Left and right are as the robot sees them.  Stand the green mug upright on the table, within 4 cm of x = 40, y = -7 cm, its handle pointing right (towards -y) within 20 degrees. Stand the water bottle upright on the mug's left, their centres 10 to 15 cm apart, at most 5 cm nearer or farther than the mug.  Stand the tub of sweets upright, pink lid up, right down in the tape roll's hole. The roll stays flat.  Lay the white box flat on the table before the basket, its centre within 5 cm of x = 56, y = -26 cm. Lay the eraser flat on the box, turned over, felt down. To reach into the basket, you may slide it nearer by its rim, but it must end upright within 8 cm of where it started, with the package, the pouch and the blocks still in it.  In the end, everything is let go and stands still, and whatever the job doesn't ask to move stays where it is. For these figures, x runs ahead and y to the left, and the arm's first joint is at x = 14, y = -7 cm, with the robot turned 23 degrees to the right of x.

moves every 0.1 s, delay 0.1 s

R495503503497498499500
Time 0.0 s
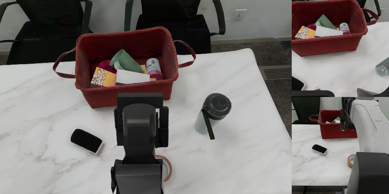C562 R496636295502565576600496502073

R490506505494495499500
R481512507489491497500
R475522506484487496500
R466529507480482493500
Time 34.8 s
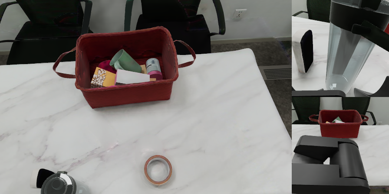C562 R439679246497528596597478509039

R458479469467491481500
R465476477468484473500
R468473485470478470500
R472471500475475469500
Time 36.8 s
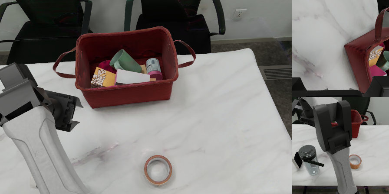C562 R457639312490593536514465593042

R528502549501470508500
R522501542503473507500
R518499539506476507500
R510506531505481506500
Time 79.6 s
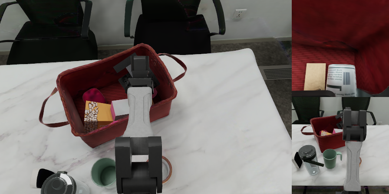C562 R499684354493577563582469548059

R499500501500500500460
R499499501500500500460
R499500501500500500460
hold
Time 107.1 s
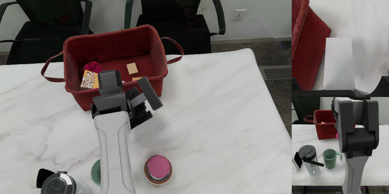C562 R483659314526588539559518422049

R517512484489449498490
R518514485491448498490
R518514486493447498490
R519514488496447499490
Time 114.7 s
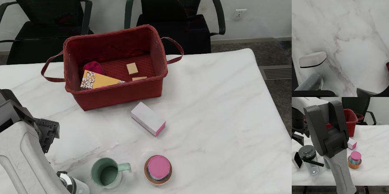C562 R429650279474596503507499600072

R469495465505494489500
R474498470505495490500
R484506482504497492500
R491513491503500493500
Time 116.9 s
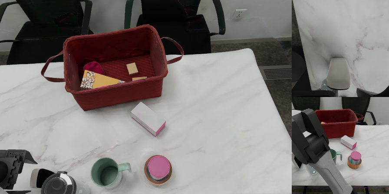C562 R419658266495600503498497600072

R497525502499500492500
R496522503500500493500
R495514503500500496500
R495507504
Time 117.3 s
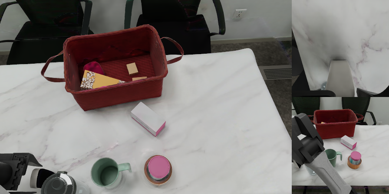C562 R419667266506600500497500600072

R494499505
R494495504
R496497503500500502500
R498498503499499502500
R498498503499499502460
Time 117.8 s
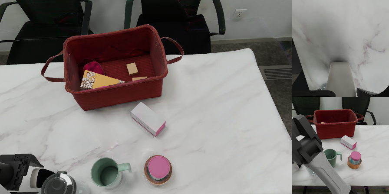C562 R420668266506600500497500600072

R498498503499499502460
R498498502499499502460
R498498503499499502460
R498498502499499501460
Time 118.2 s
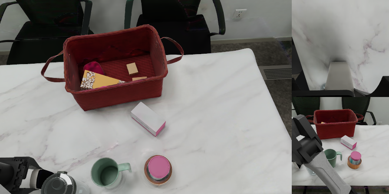C562 R420668266506600500497500600051

R498498502499499501460
R496489503501499504490
R495479504503499506490
R496467505504500509490
R496456506505502513490
R504460510502509515490
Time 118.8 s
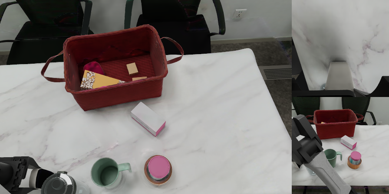C562 R419667266505600501497499600050

R512466513499516517490
R520474518496525519490
R524483518492529519490
R525487517489533521490
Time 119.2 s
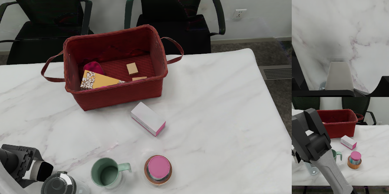C562 R424661273489599501518501598050

R525487517488535524490
R527484518488536527490
R529481518488536529490
R532480519490534533490
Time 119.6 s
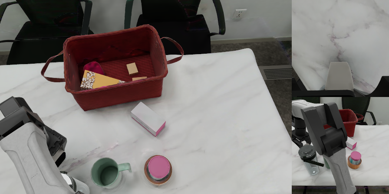C562 R433663282466594501552518583050

R535481520491532535490
R543484522496526538490
R548486525502521540490
R552487523510514539490
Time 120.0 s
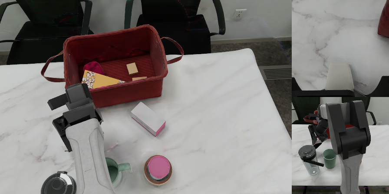C562 R449664294438576519568540561050

R553485519516509538490
R550482513523504533490
R548480508527501528490
R547485505528499521490
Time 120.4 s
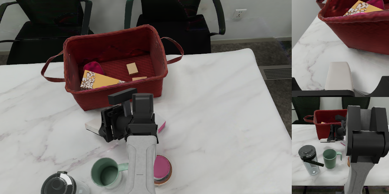C562 R469666305423544546564546562050

R547491505527499515490
R545495506526499508490
R544501507524499504490
R541506506521500500490
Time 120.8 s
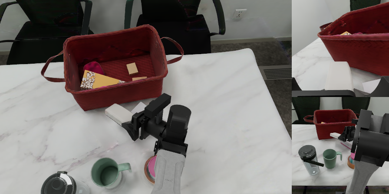C562 R486664313423518561564527572050

R539508505519501498490
R533507504517501496490
R529508503514501496490
R522512500510501496490
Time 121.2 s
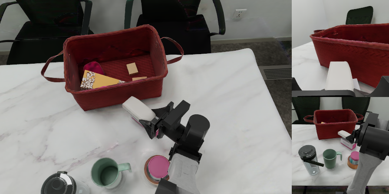C562 R499666318427507568568505573050

R518515499508500497490
R511517497505500498490
R506518497
R503514495
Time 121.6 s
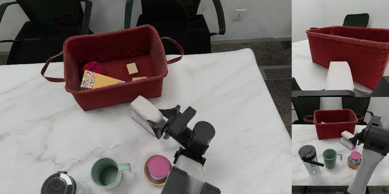C562 R504671319428504569569497572050

R502509496
R502504496
R502502497
R502502497
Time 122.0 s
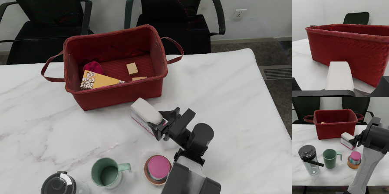C562 R504673319428505569569498572050

R502502497
R502502497
R502501497
R502501497
R502501497
R502501497
R502501497
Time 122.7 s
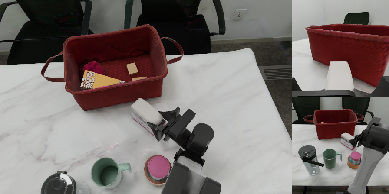C562 R504673318428504569569498572050

R501501498
hold
hold
hold
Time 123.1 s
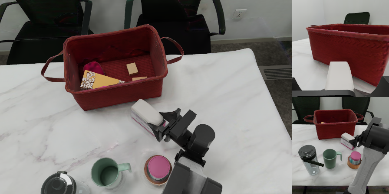C562 R504674318427504569569498573050

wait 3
R500500500500500500523
R500500500500500500523
R500500500500500500522
hold
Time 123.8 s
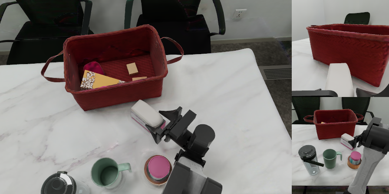C562 R504674318427504569569498573074

hold
hold
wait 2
R503488499501500499500
R506476497503500499500
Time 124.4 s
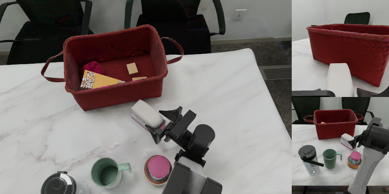C562 R504674318427505569569499573072

R510463494504501498500
R514450493506501497500
R514450494503505496500
R515455497499509495500
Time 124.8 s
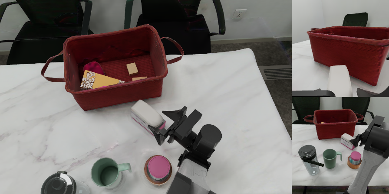C562 R507667314429506570570503571072

R517459498497513492500
R522459501497518488500
R527459503499519484500
R528461503499518482500
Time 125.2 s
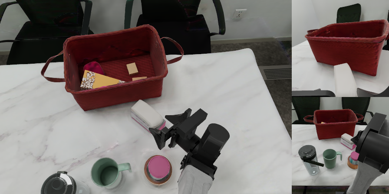C562 R509661308437518576578514561072

R527463502500516481500
R526465501501514480500
R524466502502512481500
R521467502503510482500
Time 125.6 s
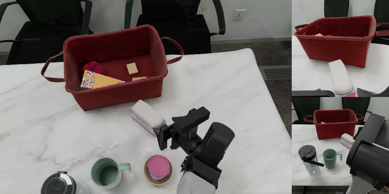C562 R513656305450531580586508551072

R517475503503508486500
R513481503502506489500
R510486503501504492500
R508484504502503494500
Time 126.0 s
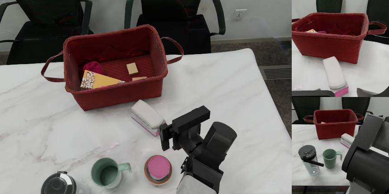C562 R516656304456538582589504546072

R508481505504502494500
R506479506504502495500
R505480506504502495500
R505479506504502495500
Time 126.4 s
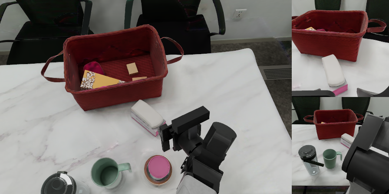C562 R517656304457539582589503545072

R506479505504502496500
R505479505504501496500
R505479505504501496500
R504479506505501496500
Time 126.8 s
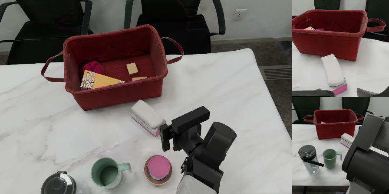C562 R517656304457539582589503545072

R504479506505501496500
R504479506504501496500
R504479506504501496500
R504479506505501496500
R505480505505501496500
R504481505504501496500
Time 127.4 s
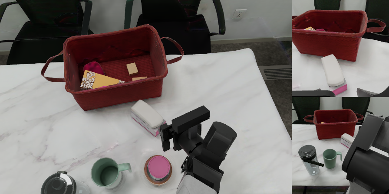C562 R517656304457539582589502545072

R504480505504501496500
R504480505504501496500
R504480505504501496500
R504480505504501496500
R504480505504501496500
R504480505504501496500
R504482505504501496500
R503487503503501497500
R501494501
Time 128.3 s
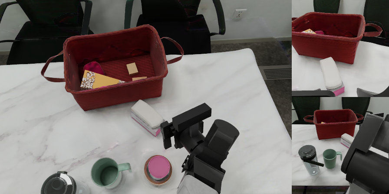C562 R518652305459538583589498545072

R500498500
hold
hold
R500498500
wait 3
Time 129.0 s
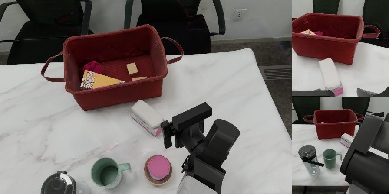C562 R518651306460538583590498544072

hold
hold
hold
hold
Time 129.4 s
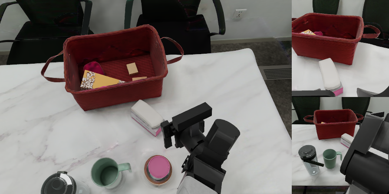C562 R518651305460538584590497544072

hold
hold
hold
hold
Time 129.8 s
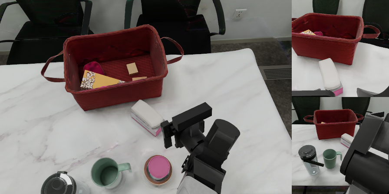C562 R518651305460538584590497544072

done
